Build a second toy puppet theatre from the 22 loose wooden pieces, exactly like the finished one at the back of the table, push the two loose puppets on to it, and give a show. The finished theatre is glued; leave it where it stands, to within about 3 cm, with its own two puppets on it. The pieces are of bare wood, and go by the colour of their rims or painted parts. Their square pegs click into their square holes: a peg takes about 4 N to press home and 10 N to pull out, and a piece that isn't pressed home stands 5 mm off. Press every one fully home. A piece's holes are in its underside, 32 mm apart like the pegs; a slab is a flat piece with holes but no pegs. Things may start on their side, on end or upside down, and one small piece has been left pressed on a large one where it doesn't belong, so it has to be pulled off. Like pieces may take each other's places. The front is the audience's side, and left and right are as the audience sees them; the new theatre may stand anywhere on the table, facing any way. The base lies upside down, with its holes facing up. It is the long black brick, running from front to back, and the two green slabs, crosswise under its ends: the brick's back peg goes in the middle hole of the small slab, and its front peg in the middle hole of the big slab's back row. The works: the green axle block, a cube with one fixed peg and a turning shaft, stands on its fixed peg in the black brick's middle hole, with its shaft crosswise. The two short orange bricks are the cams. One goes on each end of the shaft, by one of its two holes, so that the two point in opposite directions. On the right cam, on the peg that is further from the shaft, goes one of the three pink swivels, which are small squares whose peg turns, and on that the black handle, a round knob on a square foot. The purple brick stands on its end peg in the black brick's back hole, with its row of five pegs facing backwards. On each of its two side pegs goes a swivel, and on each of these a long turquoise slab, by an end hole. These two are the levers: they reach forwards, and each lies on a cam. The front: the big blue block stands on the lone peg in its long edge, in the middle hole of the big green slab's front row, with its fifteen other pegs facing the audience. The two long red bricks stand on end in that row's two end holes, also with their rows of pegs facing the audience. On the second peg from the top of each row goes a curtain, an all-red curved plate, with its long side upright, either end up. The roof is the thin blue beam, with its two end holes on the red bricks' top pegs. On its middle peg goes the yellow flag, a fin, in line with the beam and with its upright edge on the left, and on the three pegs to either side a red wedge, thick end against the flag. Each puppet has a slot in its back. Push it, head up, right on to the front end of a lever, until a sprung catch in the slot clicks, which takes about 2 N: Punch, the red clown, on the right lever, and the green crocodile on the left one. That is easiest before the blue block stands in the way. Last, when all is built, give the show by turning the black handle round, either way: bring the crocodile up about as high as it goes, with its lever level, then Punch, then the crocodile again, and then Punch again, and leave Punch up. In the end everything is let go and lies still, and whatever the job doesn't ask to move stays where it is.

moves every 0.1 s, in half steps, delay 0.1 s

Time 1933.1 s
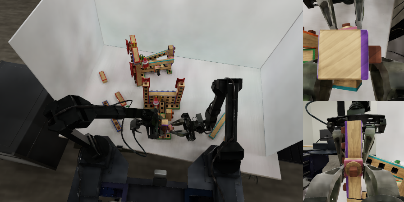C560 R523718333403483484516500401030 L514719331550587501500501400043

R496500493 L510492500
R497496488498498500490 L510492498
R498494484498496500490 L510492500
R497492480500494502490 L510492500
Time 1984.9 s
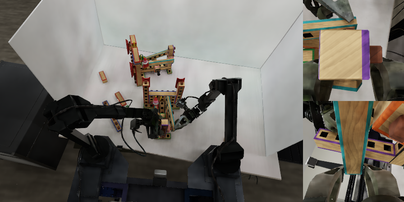C560 R528718333423491437520403489031 L514719332550587501500501400043

hold
hold
R496500509505504503490
R496498509505504503490
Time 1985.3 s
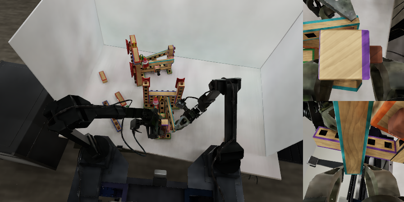C560 R529718332424490435520402492031 L514719332550587501500501400043

R502500508504504501490
R508500508504506501490
R510500508504506501490
R514500509504506501490
R510498516507508503490
R505496521509510504490
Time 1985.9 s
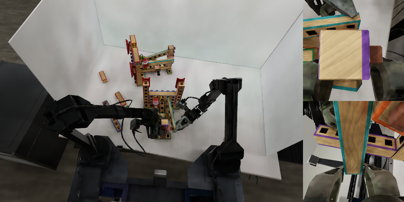C560 R530718332424490435520402492031 L514719332550587501500501400043

R502496526511510504490
R501496529514512505490
R497496523512510506490
R493496522511508504490
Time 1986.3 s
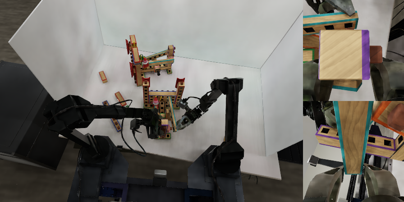C560 R531718333423490437520403491031 L514719332550587501500501400043

R494496518511506502490
R496496519511506502490
R497496515509504502490
R498496517511504502490
R496496517511506502490
R498496517509506502490
R497496515509504502490
R497496515509504502490
R498496517509504502490
R497496515509504502490
R497496515509504502490
R497496513509504502490
R497496515509504502490
R497496515511504502490
R497498515509504502490
R497496515509504502490
R497496515509504502490
R497496515509504502490
R497496515509504502490
R497496515509504502490
R497496515509504502490
R497496515509504502490
R497496515509504502490
R498496517509506502490
R497498515509504502490
R497496515511504502490
R493496516511502502490
R493496516513502501490
R493498516513502501490
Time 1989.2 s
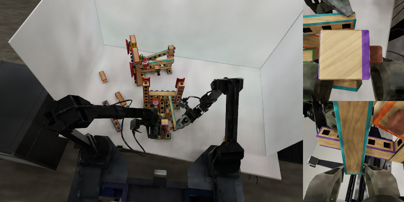C560 R530718334423491437520403489031 L514719332550587501500501400043

R491498516511502502490
R489496515511502502490
R487496515509504502490
R487496515509504502490
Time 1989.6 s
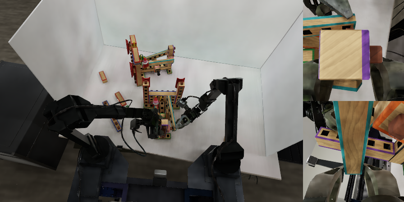C560 R529718334423491437520403489031 L514719332550587501500501400043

R487496515509504502490
R489498513509504502490
R487496515509504502490
R487496515509504502490
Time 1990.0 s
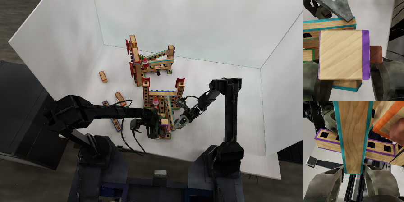C560 R528718334423491436521403489031 L514719332550587501500501400043

R500500500500500500490
R500500500
R499498504
R497498507
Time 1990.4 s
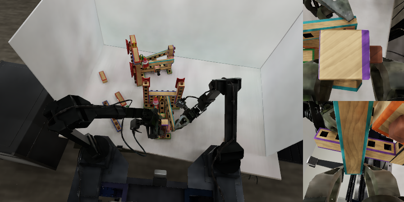C560 R528718333424491436520403490031 L514719332550587501500501400043

R497500507
R491500506507506503490 L506494501
R484498502509506502490 L513488501503500497490
R487496499507504503490 L510490500
R489490498507502503490 L512490499
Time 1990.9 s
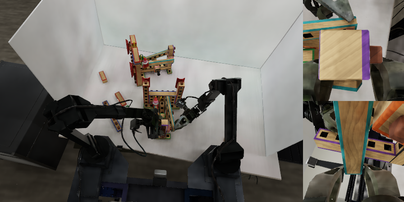C560 R528718333423491437520403489031 L514719331549587501500501400043

R490490494507502503490 L513490501
R492486492505500503490 L511490502
R491484490505498503490 L513488503
R491484488 L511490502
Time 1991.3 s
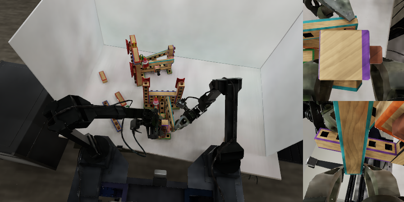C560 R528717332423491437520403489031 L514719331549587501499502400043

R491484486505498503490 L511490502
R491484488505498503490 L509492502
R492488492504500501490 L509492502
R492490494504504499490 L509492504
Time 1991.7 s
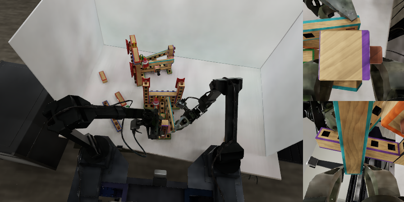C560 R528716331423491437520403489031 L514719331550587501499502400043

R491490498503508495490 L507492504
R492492500504510493490 L509492504
R490490500504510491490 L509492504
R490492500504512491490 L507492504
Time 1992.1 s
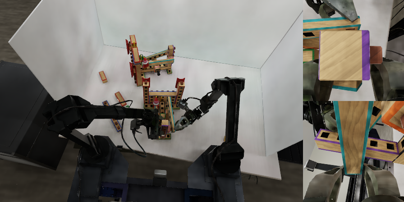C560 R528716331420494441515402489031 L514719331550587501499502400043

R490492502504512491490 L509492504
R490494502506512488490 L508492506
R489496505506512490490 L510490506
R489496507506512490490 L509492504
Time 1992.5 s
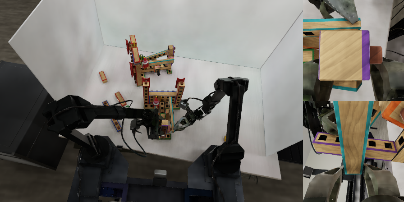C560 R527716331416500446508401488031 L514719331550587501499502400043

R490498511504512491490 L509492504
R491500512504514493490 L509492504
R486500509507508494490 L514488505
R483500506507504496490 L515488503501500496490
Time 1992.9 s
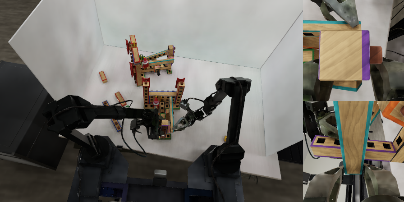C560 R526716331413504450502401488031 L514719331550587501500501400043

R481498505506502499490 L519482504503502493490
R481498505 L525480502504502491490
R478498503 L530476503504502491490
R474498504506500501490 L531474501504502491490
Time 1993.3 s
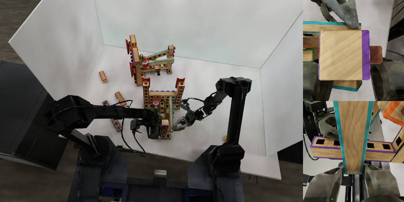C560 R526716331413505451501401488031 L514719331550587501500501400043

R474498504 L533472502506502488490
R477500505506502501490 L531474503504502491490
R476498504 L531474503504502491490
R474500504506500501490 L531474503506502490490
R476498502506500501490 L533474502504502489490
R479498505506500501490 L530478503504502491490
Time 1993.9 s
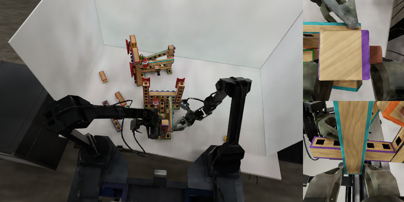C560 R526716331413505451501401488031 L514719331550587501499501400043

R478498503507500503490 L525478502504500491490
R480500503 L523482501503500493490
R482500504 L519484504503500493490
R484500504 L517486502503500495490
R485500506506502501490 L517484504503498493490
R485500506 L514488505
R489500505 L509492504501498496490
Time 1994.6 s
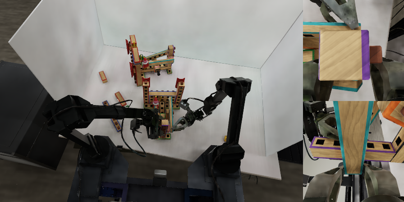C560 R526716331413505451501401488031 L514719331550587501499501400043

R489500505 L507494504
R491500506 L505496503500498498490
R493500506 L503496503
R493500506 L501496504500496500490
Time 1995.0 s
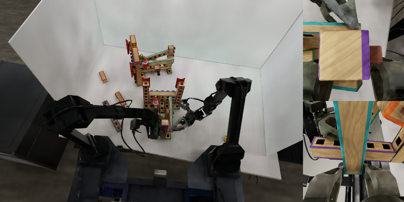C560 R526716331413505451501401488031 L514719331550587501499501400043

R492500508506504501490
R494500508 L502496501
R494498508504504501490 L502496501
R494498508 L505494503
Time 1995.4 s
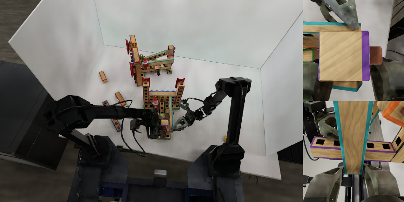C560 R525716331413506451501401488031 L514719331549587501499502400043

R496498507505502503490 L503496503
R496500507 L505496503
R496498507 L503496503
R496500507 L505494503
R496498507 L507494503
R496500507 L505494503
R495498505 L504496501
R496498507 L504496501
R496498507 L504496501
R495498505 L505494503
R496498507 L503496503
R495498505 L503496503
R495498505 L503496503
R496498507 L505496503
R496498507 L505496503
R496500507504502501490 L504496501
R496498507 L505494503
R496498507 L504496501
R496498507504504501490 L503496503
R496500507 L503496503
R496498507 L503496503
R496498507 L503496503500498498524
R496498507 L505494503500500498524
R496498507 L505494503501500498521
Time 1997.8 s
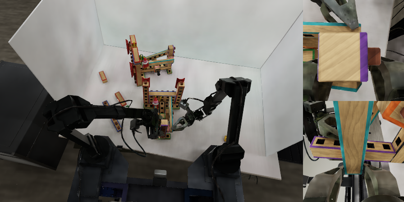C560 R525716331413506451500401488031 L514719331550587501500501400054

R497498507
R497498507
R496500507
R496498507
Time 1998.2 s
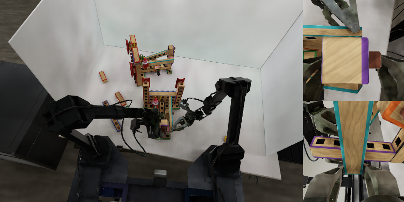C560 R525716331413506451500401488031 L515718332551586502500502400066

R496498509507502503490 L498504499
R497498507
R497498505 L485488499
R497498507 L477470499498498500500
R497498505 L468452505499502502500
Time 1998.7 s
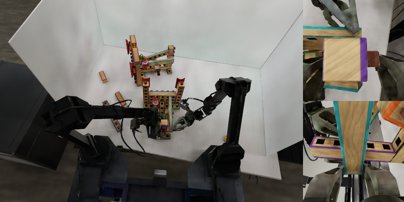C560 R525716331413506451501401487031 L514716332551586502500502400066

R497498507 L465444508500506502500
R497498505 L469458517503514505490
R497498507 L479474523506518507490
R496498507 L484486528508518508494
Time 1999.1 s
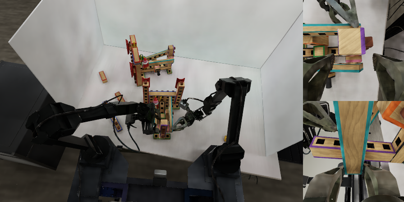C560 R525716331413506451501401487031 L509708333550587500494503400060

R497498507 L484490530508520508500
R497498505 L484494530506522509500
R497498507 L483496533506522509500
R497498505 L487500526504514507500
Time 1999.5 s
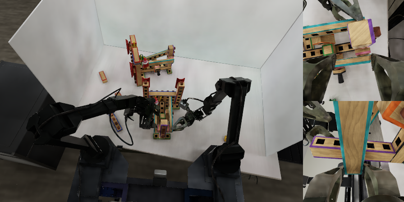C560 R525716331413506451501401487031 L506706338546589498480508402057

R497498505 L487498524504514507500
R497498507 L483498524504516507500
R495498505 L482496529504518507500
R497498505 L481496531504518509500
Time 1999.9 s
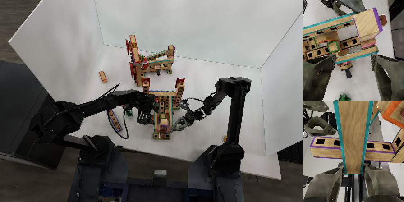C560 R525716331413506451501401487031 L504705342543590496469511405057

R497498505 L478494530504518509500
R497498507 L478496530504518507500
R497498507 L478494530504518507500
R497498505 L476496530504518507500
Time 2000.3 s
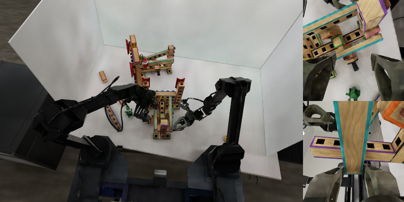C560 R525716331413506451501401487031 L501703347539592494458512410057

R497498507 L481498523501514506500
R496498507 L481498523501514506500
R497498507 L477496524501514506500
R497498505 L473496525501516506500
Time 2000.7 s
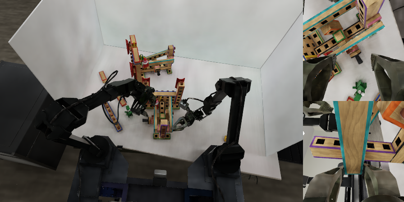C560 R525716331413506451501401487031 L497702351535593492448513415057

R497498505 L474494529501516506500
R497498507 L473496527502514508500
R497498505 L472496523502514508500
R497496507 L473494525501514506500
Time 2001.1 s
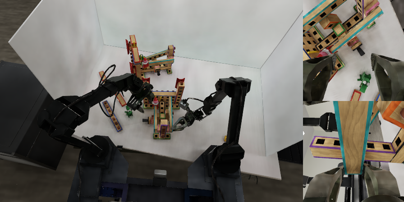C560 R525716331413506451501401487031 L493701355532594490440512421057

R497498505 L471496523499514506500
R497498505 L471496525499514506500
R497498507 L471496523499516506500
R497498507 L476496520501512504500
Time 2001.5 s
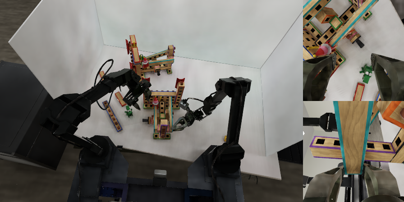C560 R525716331413506451501401487031 L489700359528595488432511427057

R495498505 L474496519499510504500
R497500505 L472498519499512504500
R497496507 L468498522499514504500
R497498507 L469498524499514506500
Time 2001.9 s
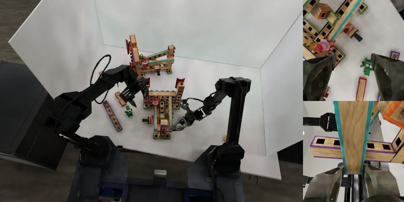C560 R525716331413506451501401487031 L484699362526596486426510433057

R497498507 L470496519497514507500
R497498505 L470496519499512504500
R497498505 L468498520499510504500
R497498507 L466500520497512505500
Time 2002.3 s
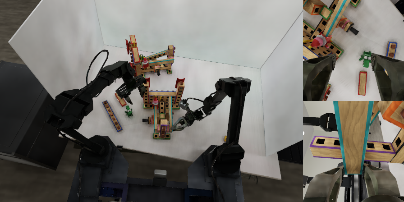C560 R525716331413506451501401487031 L480698365522596483420508440057

R499496506 L466498520497512505500
R497498507 L465498518499512502500
R497498507 L465498518499512502500
R497496507 L466500520499512504500
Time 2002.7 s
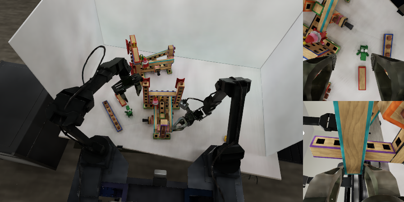C560 R525716331413506451501401487031 L474698367519596481415506447057

R497498505 L475500514497508505500
R497498503 L478510511497506503500
R497498507 L481520508
R499498504 L479528509499506502500
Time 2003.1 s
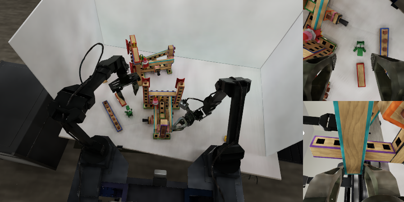C560 R525716331413506451501401487031 L471699369517596478412504452057

R497498507 L479532505
R499498506 L478536501497506503500
R497498507 L478536501495504503500
R497498505 L475534500495504505500
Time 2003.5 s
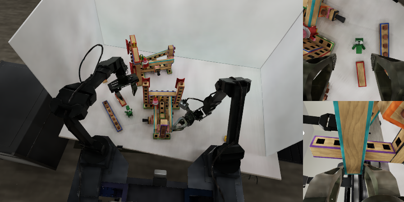C560 R525716331413506451501401487031 L468703371516596478411504455057

R499498506 L483534498
R499498506 L488538493
R497498505 L492540492
R497496507 L491538490
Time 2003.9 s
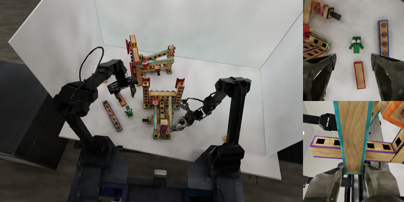C560 R525716331413506451501401487031 L466708371514596477410503457057

R497498505 L494536491
R499498504 L491532490
R499498504 L491530490
R499498504 L493526489
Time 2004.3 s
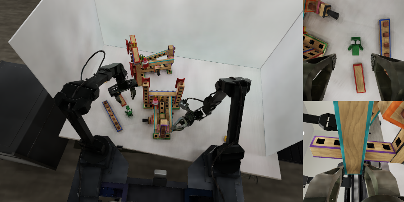C560 R525716331413506451501401487031 L466713371514596477410503457057

R497498507 L494526491
R499498504 L492520492
R499498506 L494520491
R497498507 L494518491
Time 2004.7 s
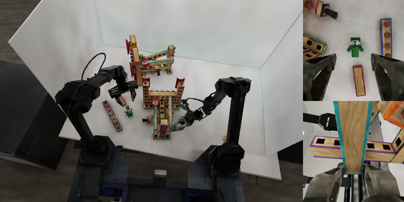C560 R525716331413506451501401487031 L466716371514596477410503457057

R499498504 L493518489
R497498507 L495518489
R499498504 L496518491
R497498505 L497516488
